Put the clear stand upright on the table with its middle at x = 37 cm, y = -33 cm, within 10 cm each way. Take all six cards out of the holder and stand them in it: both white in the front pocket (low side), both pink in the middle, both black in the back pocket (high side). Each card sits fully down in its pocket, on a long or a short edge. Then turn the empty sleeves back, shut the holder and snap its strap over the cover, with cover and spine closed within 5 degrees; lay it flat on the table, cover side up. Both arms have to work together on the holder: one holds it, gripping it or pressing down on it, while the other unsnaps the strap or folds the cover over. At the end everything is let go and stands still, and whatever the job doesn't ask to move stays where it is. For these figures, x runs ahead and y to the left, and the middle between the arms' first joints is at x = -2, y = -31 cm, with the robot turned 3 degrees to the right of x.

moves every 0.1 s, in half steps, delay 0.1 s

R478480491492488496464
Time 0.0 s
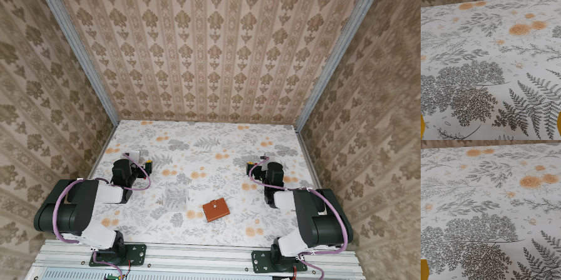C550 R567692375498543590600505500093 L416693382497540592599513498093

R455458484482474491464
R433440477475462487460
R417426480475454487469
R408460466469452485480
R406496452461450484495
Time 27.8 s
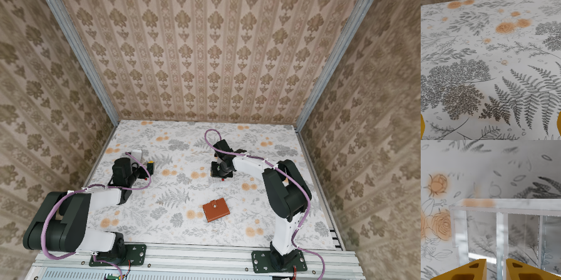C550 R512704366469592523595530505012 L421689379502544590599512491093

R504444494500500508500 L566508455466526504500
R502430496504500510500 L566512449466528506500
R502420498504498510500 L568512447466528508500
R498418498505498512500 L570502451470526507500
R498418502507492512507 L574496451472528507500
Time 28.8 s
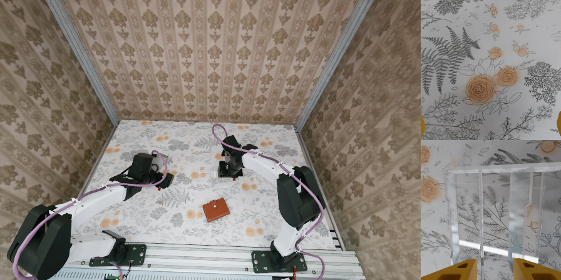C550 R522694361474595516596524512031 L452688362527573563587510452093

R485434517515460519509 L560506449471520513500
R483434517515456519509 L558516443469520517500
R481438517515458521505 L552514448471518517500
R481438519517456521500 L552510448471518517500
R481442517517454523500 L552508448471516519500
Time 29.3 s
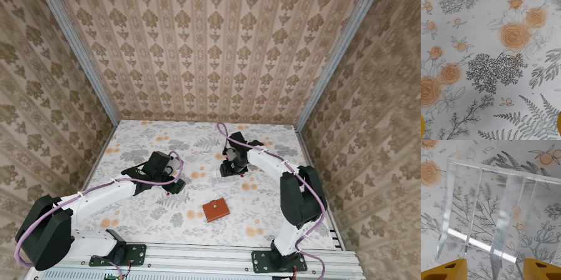C550 R526692362470595512591524533039 L466688354531582547576508436093

R481444517517458523500 L548510450473516519500
R483444517517456523500 L550510446473518523500
R483444519517454523500 L550512444473518525500
R481444519517458523500 L546510448475516525500
R483448519519458525500 L546510446475518527500
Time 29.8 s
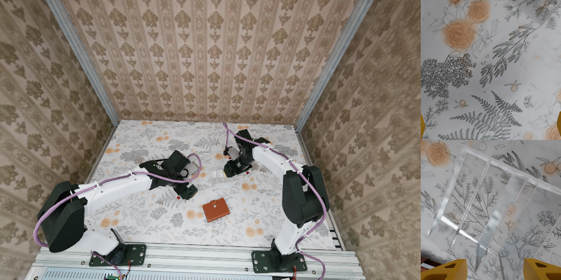C550 R529690362465593509580524555039 L481688346530590531564505424093

R483454515517456525500 L544510444473518529500
R483456517517460525500 L540510446475518527500
R483454517519458527500 L539514442475518529500
R483456519519456527500 L539516436475520533500
R483456517517460527500 L537514440477518531500
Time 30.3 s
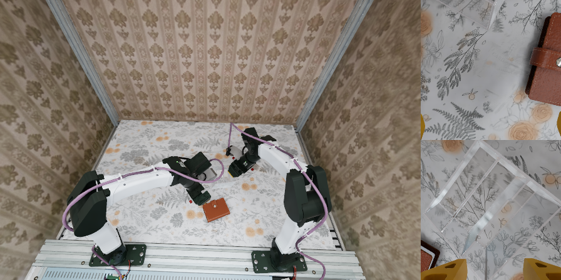C550 R532688362460591507566524572039 L493688339523595519553504416093

R483458519519460527500 L537516438477520533500
R483462517519458527500 L535516438478520535500
R483464517519462527500 L529516441478520535500
R487464519521458529500 L521528443478518535500
R487462519523458531500 L506536446479516533500
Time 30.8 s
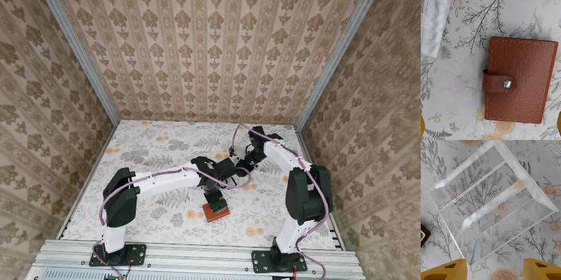C550 R535686363454589505547520586039 L509690332514599510540504409093

R485462519519464529500 L494534456481512529500
R481462517519468529500 L482538465485508525500
R479462517519470527500 L477536473487506519500
R479462517519474527500 L477536479489504515500
R479464517517478525500 L477538479491504514500
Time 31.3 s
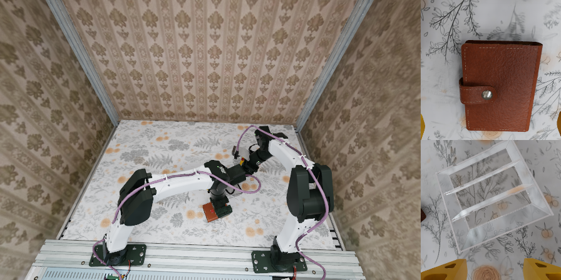C550 R538685363448586503528513595039 L512694328506600505536503407093

R479464517515482525500 L477544479491504514500
R477466517511486524500 L479540481491504512500
R481466517513482525500 L481534481491504512500
R485464517517478527500 L483528483491504512500
R489464519519474529500 L483526483491504512500
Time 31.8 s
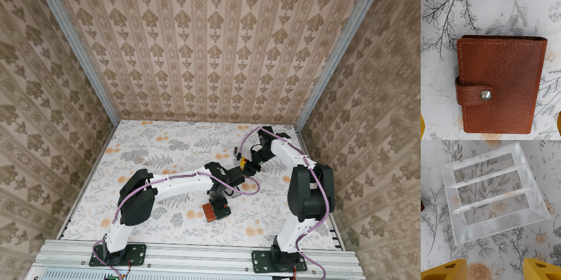C550 R539685363445584503517508598039 L511697328505600504536502407093

R485462519517478527500 L483526483491504512500
R477464517513484525500 L483522483490504510500
R473464515509492524500 L483520483492504510500
R473466515505496522500 L483520483492504510500
R473466515503498522500 L483520483492504510500
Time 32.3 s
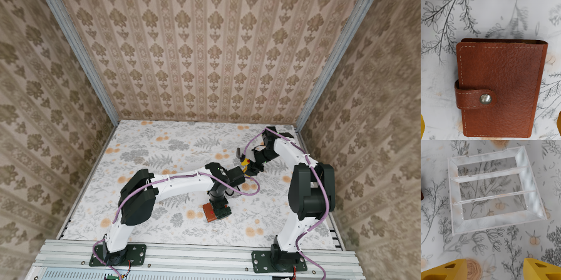C550 R541684364442581503507502600039 L511697328505600504536502407093

R475466515503498522500 L481520481491504512500
R475466515503500520500 L481520481491504512500
R475468517503500520500 L481520481491504512500
R475468517501500520500 L481520481491504512500
R475468517501500520500 L481520481491504512500
R475468517501500520500 L481520481491504512500
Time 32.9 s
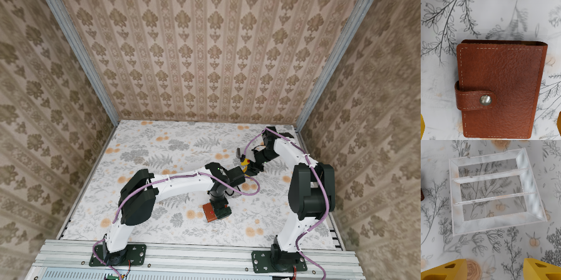C550 R541684364441581503506501600039 L511698328505600504536502407093

R475468517503500520500 L481518483493504512500
R475466517503500520500 L481512485494504510500
R477470513503500518500 L485506489496502506500
R478474511501500518500 L486502491496502506500
R480474511501500516500 L486502493496502506500
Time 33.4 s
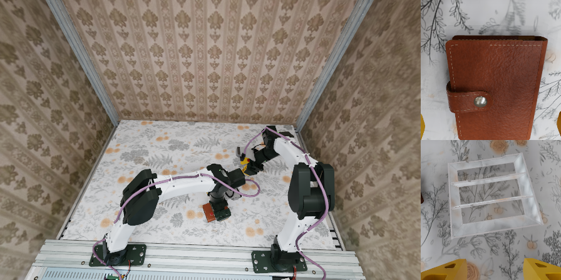C550 R540683364440580503506501600039 L511700326502600502535501406093

R480476511501500516500 L488502493496500506500
R480476511501500516500 L488502493
R480476511501500516500 L488502493
R480476511501500516500 L490502494
R480476511503500516500 L490502494
R480476511503500516500 L490502494
R480476511503500516500 L490502494
R480476511503500516500 L490502494
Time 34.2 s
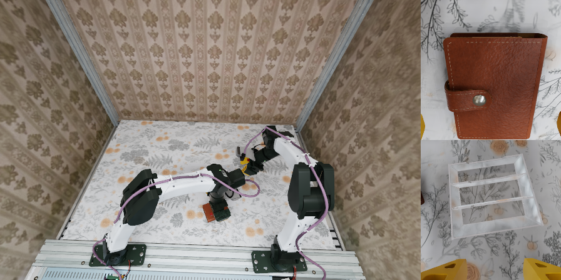C550 R540683364440580502506501600039 L510700326502600501534501406093

R480476511503500516500 L492500494
R480476511503500516500 L492500496
R482478511501500514500 L492500496
R486484507500502510500 L494500496
R492492502498502506500 L494500496
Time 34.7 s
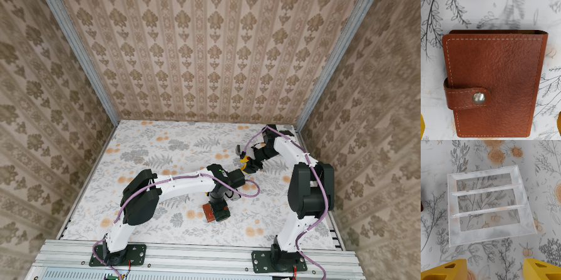C550 R538680366436577504505500600039 L510700326501600501534501406093

R494498498 L494500496
R496498498 L494500496
R496498498 L494500496
R496498498 L494500496
R496498498 L496500498
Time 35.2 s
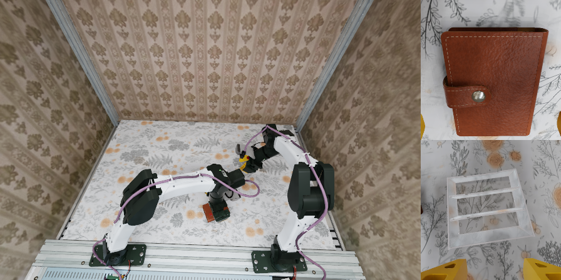C550 R538680366436577504505500600039 L509700326500600501534501406093

R496498498
R496498498
hold
hold
L502506500500502500500
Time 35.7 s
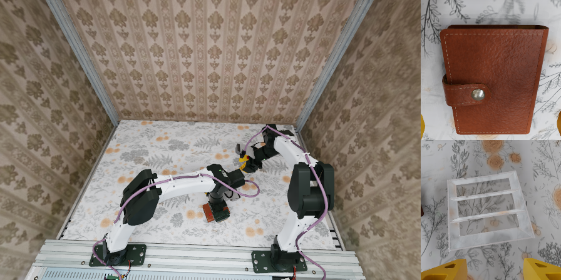C550 R538680366435576504506500600039 L509700325500600500534501406093

L504512502
L506516502
L508520504500504498500
L510516504
L510510504502504496500
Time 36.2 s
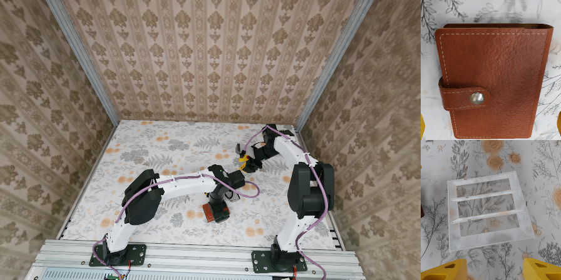C550 R538680366435576504506501600039 L509702325498600500534500406093

L510508506502504496500
L510508506502504496500
L510506506502504496500
L510506506504502494500
L512504505504502494500
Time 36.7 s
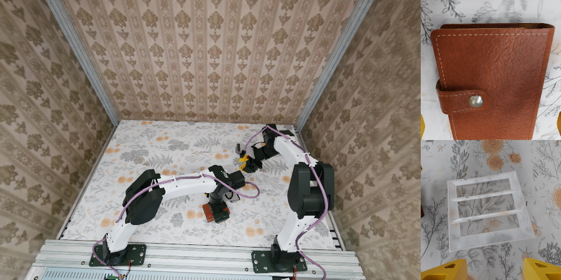C550 R538680366435576504506501600039 L509703325498600499533500406093

L512504505504502494500
L512502505504502494500
L512502505504502494500
L510502506504502494500
L510500506504502494500
L510502506504502496500
L510500506504502494500
L510500506504502494500
L510500506504502494500
L510500506504502494500
L510500506504502494500
L510498506
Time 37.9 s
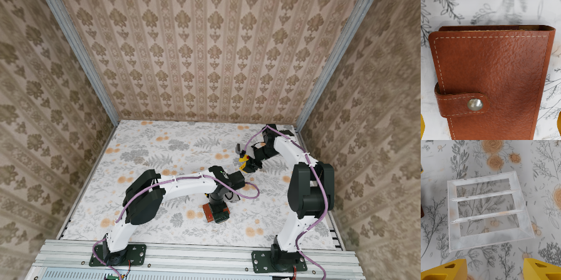C550 R538680366435576504506501600039 L509703325498600499533500406093

L508496506
L506496504
L502496502
L502496502
L502496502
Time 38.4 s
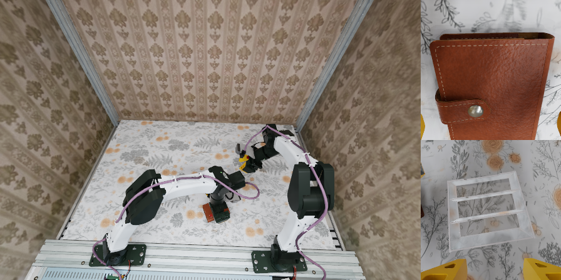C550 R538680366435576504506501600039 L510704326500600500532500405093

L502504502
L502512502
L502512502
L502512502
L504514504
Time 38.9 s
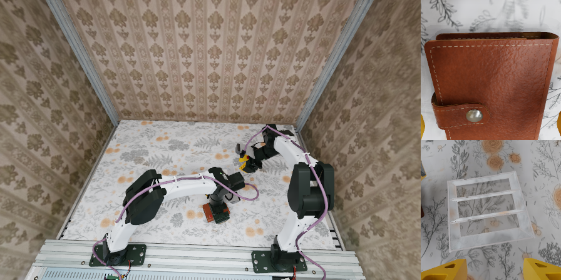C550 R538680366435576504506501600039 L510705325500600500532500405093

L502518502
L502520502
L502522502
L502522504
L502520502
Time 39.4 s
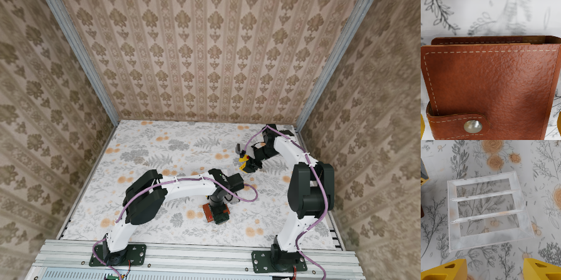C550 R538680366435576504506501600039 L510708326501600501532500405093

L502516502
L502510502
L500508502
L500508502
L500508502
L500508502
L500508502
L500508502
L500508502
L500508502
L500506502
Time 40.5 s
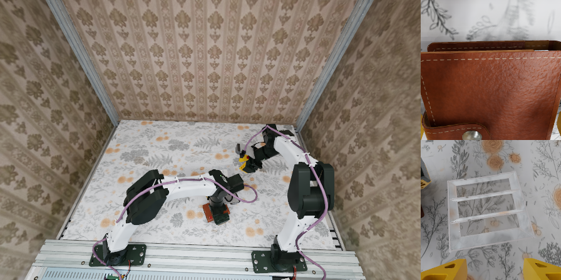C550 R538680366435576504506501600039 L510709326501600501532500405093

hold
hold
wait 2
L500498502500500500495
L500498502500500500495
L500498502500500500495
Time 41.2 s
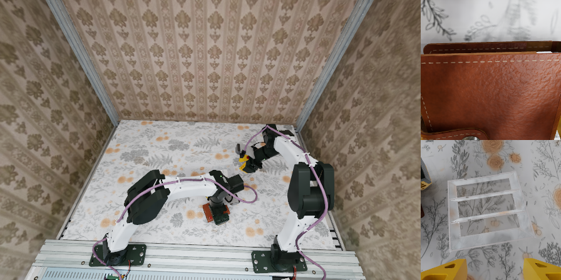C550 R538680366435576504506501600039 L510710326500600500532500405091

L500498502500500500495
L500498502500500500495
L500498502500500500495
L502498502500498500495
L500498502500498500495
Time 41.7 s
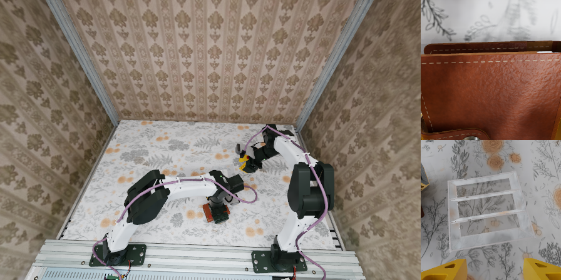C550 R538680366435576504506501600039 L510710326500600501532500405083

L502498500500498500495
L502498500500498500495
L502498500500498500495
L502498500500498500495
L502498500500498500495
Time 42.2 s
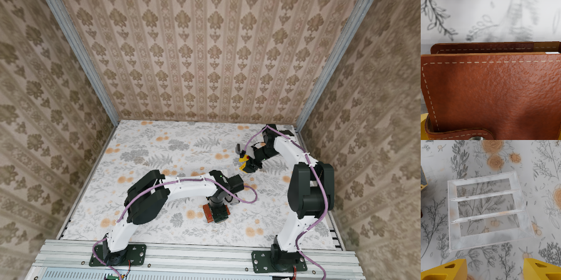C550 R538680366435576504506501600039 L510710326500600501532501405077

L502498500500498500495
L502498500498498500508
hold
hold
hold
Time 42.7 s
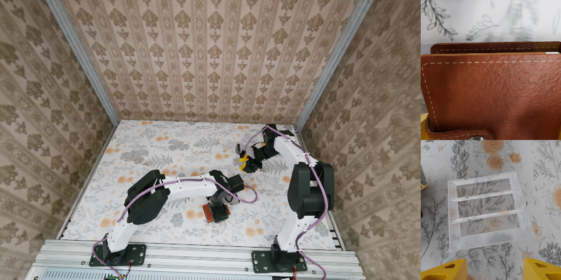C550 R538680366435576504506501600039 L510710326500600501532501405077

L500484500
L498470500
L480470499500484500500
L462472496500468500500
L444476495498454500500
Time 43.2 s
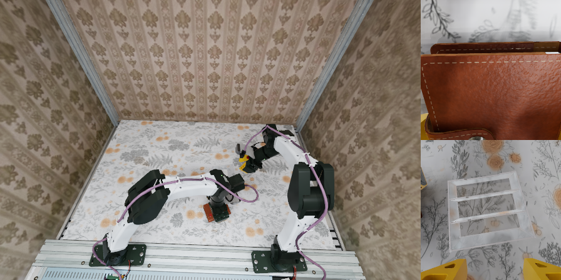C550 R538680366435576504506501600039 L510709326499600501533501406077

L434470495500446498500
L430468499502440496500
L434468503504438494500
L440468505506438492500
L446468506508438490500
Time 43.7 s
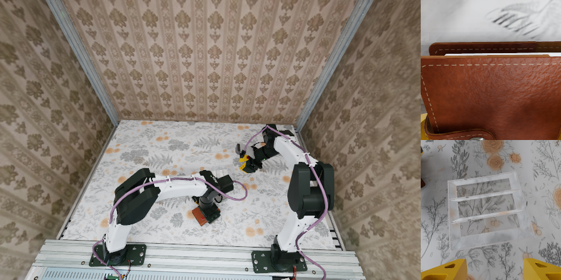C550 R538680366435576504506501600039 L495710324495600498562502422077

L448468506508438490500
L448470506508438490500
L448470506508438490500
L446472506508438490500
L446474504508438490500
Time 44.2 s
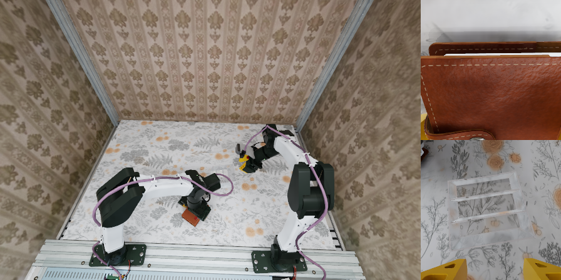C550 R538680366435576504506501600039 L485709324495600498583503445077

L446476504508438490500
L446476502508440492500
L446478502508440492500
L464480504508456492500
L466480504508458492500
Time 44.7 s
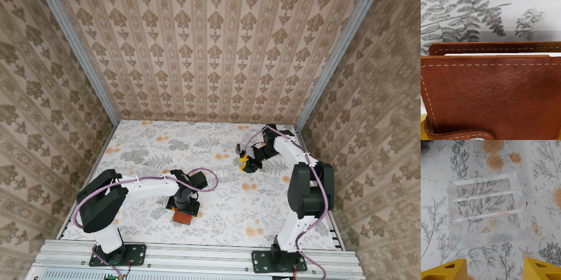C550 R538680366435576504506501600039 L473708323496600499598504478077

L470482503506460492500
L464484502506460494500
L474482501506470494500
L482490501506476494500
L486494501506482492500
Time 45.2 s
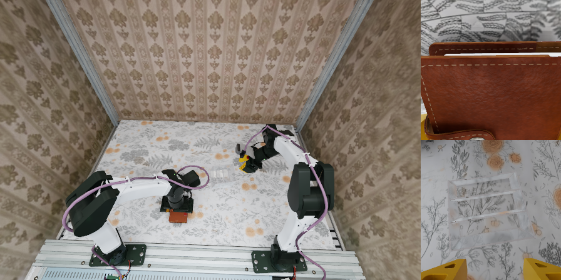C550 R538680366435576504506501600039 L468707323496600499600504495077

L484498501506484494500
L488500503506488492500
L494500502506490492500
L496502504508492492500
L498502502508492492500
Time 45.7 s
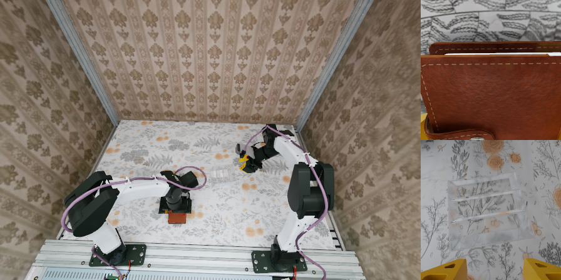C550 R538680366435576504506501600039 L467710323496600498600504500077

L498500502506494494500
L498498502506494494500
L498498502506494494500
L498498502506494494500
L498498502506494496500
L496498500504494496500
L496498500504494496500
L498498502506494494500
L498498502506494494500
L498498502506494494500
L498498500504494496500
L496498500504494496500
L498498500504494496500
L498498502506494494500
L500498502506494494517
L500498502506494494517
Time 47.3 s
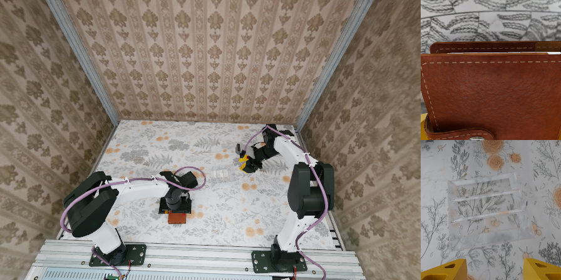C550 R538680366435576504506501600039 L467710323497600499600503500080

L498498500504494496510
L494498498504494498500
L494496496502494498500
L492496496502494498500
L492496496502494498500
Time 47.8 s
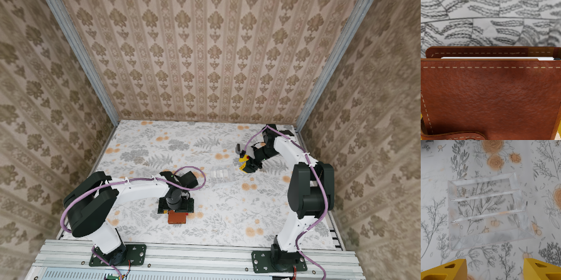C550 R538680366435576504506501600039 L467710324498600500600502501093

L492496496
L492496496
L492498496
L492496496
L492498496
L492496496
L492496496
L492496496
L492474496
L494452496
L492430496
L496412498
L494430496
L488456493
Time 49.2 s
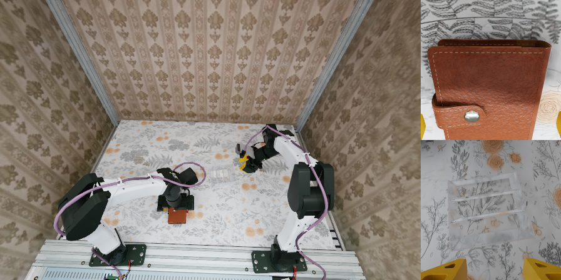C550 R538680366435576504506501600039 L468703325500600501600500502093

L483478487
L486482491
L490482494
L492482494
L494482496
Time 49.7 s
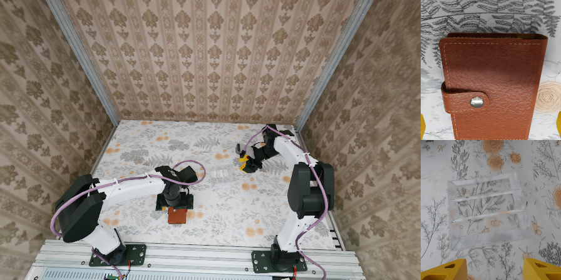C550 R538680366435576504506501600039 L467701324499600500600501502093

L494482496
L494482496
L494482496
L494482496
L496484498
L498486500
L500492500
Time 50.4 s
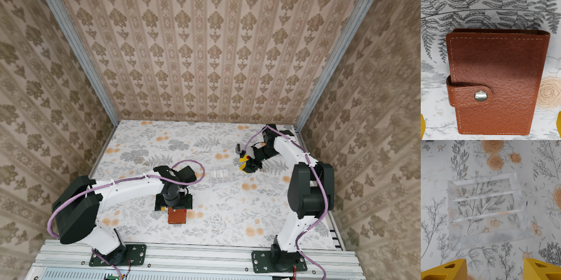C550 R538680366435576504506501600039 L467699323499600500600501503093

L500496502
L502496502
L502496502
L502496502
L502496502
L502496502
L502496502
L502496502
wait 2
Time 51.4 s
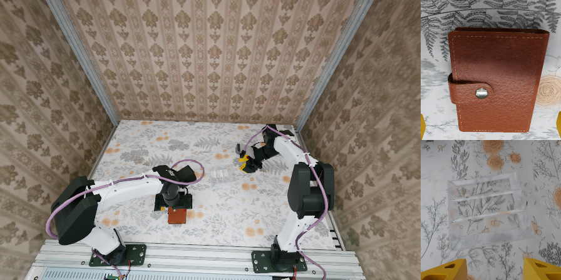C550 R538680366435576504506501600039 L467698323499600500600501503093

hold
hold
R475504483502500502500 L498500500500510494478
R452508464504500504500 L498500500498518490478
R432508453510500506500 L496500500497526484488
R443490477516502507500 L496506498495524488500
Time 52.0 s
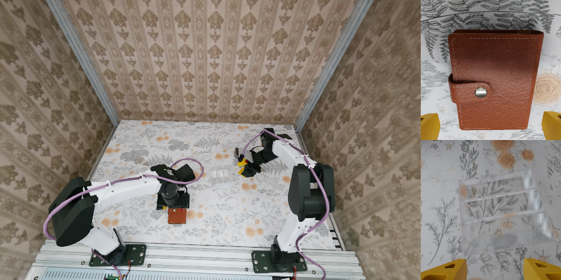C550 R535683360435576500506505600039 L467697324502600501600498501072

R443486489518504509500 L498514494495526488477
R440490491519506513500 L500516494495530486477
R423496475517504515500 L500516496495534482488
R435488485515502513500 L502512498497528484500
R436482491517504517500 L506512498497530482487
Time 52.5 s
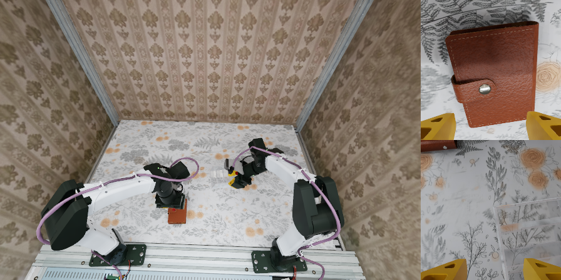C550 R522686348432574501504502600039 L465696324509600497599490487050

R434482491517506521500 L506514498499532480487
R421490472515502523500 L502514498499534478493
R433482487513502521500 L504512498501528482500
R432476493515502523500 L508510498503530480500
R428476491513502527500 L508512498503532480500
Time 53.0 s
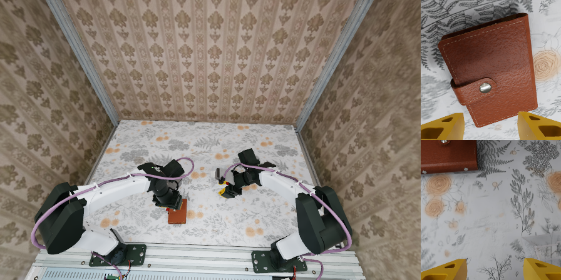C550 R513688341428569503505500600039 L464696323516598494595483475037

R417482474513500529500 L506512500505534478500
R431476485511500526500 L506512500503528480500
R429470489511500530500 L508512500505528480500
R423468489511500532500 L510510500505530478500
R413474472510498536500 L508510500507534476500
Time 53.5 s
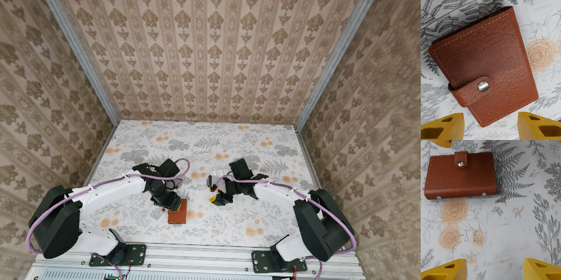C550 R502691334422563502503501600039 L464696323524597492589475462037

R429470483509498532500 L510510500505528478500
R426470491510500534500 L510510500507530478500
R420474492508498534500 L510510500511532475500
R413486480504494534500 L508510500513532473500
R409502488503498526500 L508508500517536471500
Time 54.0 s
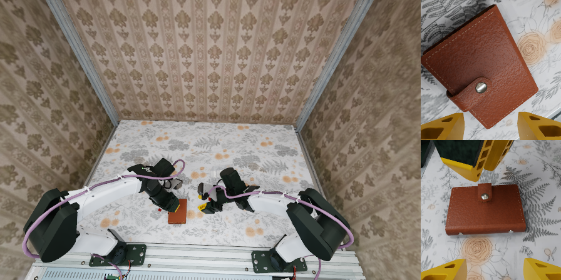C550 R490692326415552498499503600039 L463696323532594491580468450037

R410506504507502522500 L510506502517538469500
R423500513511504520500 L512506501517536471500
R433500525513508517500 L512506501517536471500
R439494533515508517500 L514506499519538469500
R443492535515508517500 L512504501517534471500
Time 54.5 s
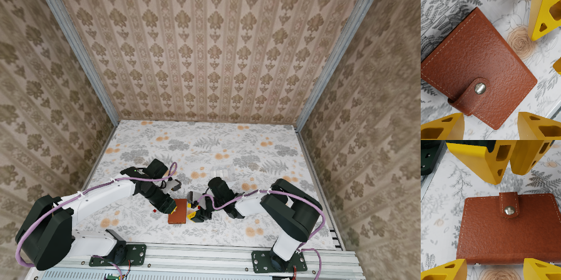C550 R480700321413549493496508600039 L463696323542590492566463435037

R451480532517508515500 L512504501523536469500
R459468532517506517500 L512502501529540467500
R465464530517506515500 L512502499532542465500
R467466530515506515500 L512500501536544462500
R469470527513506513500 L514500503536544462500
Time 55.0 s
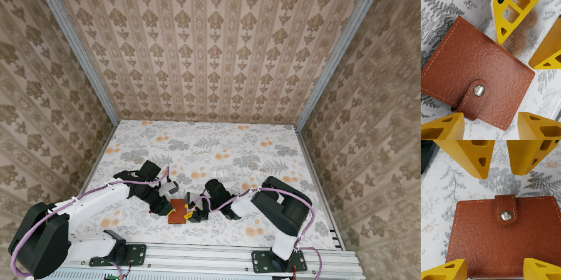C550 R477702321412548495497506600039 L462696323553584493548463420037

R471470525513504513500 L514500503538546462500
R471472525513504513500 L514498503542544464500
R471472525513504513500 L514496501544542464500
R471472525513504513500 L514496501546540464500
R471472523513504511500 L514494503548540464500
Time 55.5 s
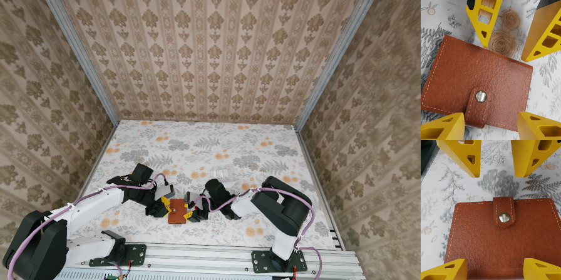C550 R477702322412547495498506600039 L462696323565576497525474407037

R473474523513504511500 L514500503549540466500
R477474521511504512500 L514502503551540466500
R481478517510502510500 L516508501539532472500
R481480517508502510500 L518510501527522479500
R481480517508502510500 L520512503519516483500
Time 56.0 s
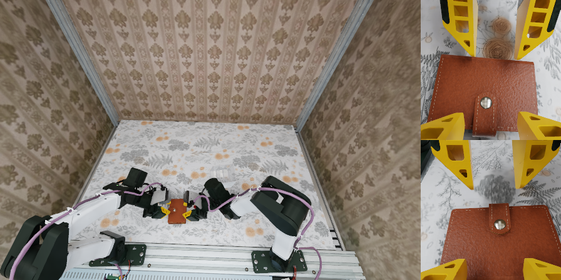C550 R476701323411546496498504600039 L462697324574567500506493400037

R481480517508502510500 L518516501513512485500
R481480515508502510500 L516520497507510488500
R481480515508502510500 L514516495504508490500
R485482513508502508500 L512512495504508490500
R486486511508502506500 L512510493504508492500
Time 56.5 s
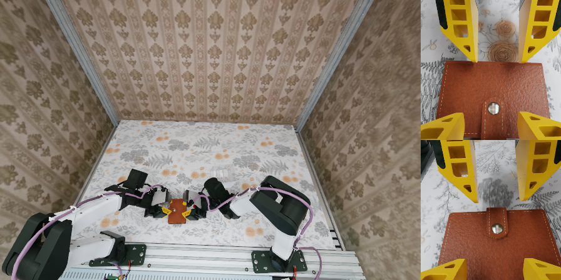C550 R475700323411545497498504600039 L463698325576565502504499400037

R486486511506502506500 L512510491502508492500
R486486511506502506500 L510510490500508492500
R486486511506502506500 L510510490500508492500
R488488509506502506500 L510510490500508492500
R488488509506502506500 L510512490500508492500
R490488508506502506500 L510512490500508492500
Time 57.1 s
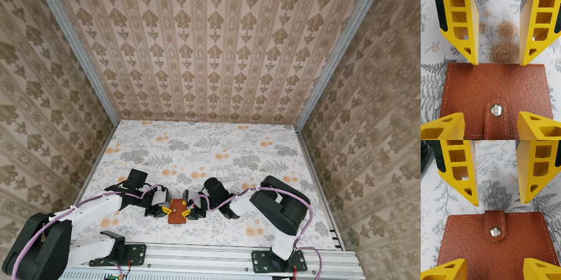C550 R474699324411545497498503600039 L463698325577564503504500400037

R490490508504502504500 L510510490500508492500
R492492506 L510510490502508492500
R492492506 L510510490502508492500
R492494506 L510510490502508492500
R492494504 L510510490500508492500
R492494504 L510510490500508492500
R494494504 L510508492500508492500
